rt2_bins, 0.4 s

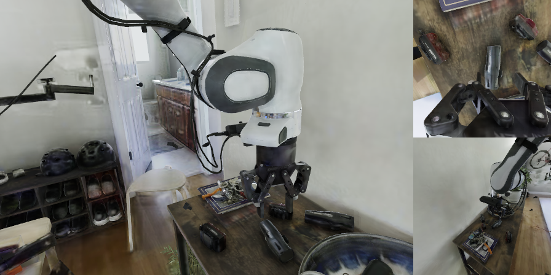R 597 -43 88, 0 0 -100, 96 -27 0, 59. Camera 296 -387 404, 39 86 -32, 90 -44 -7

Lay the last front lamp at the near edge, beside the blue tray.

0 130 123 101 128 128 126 82
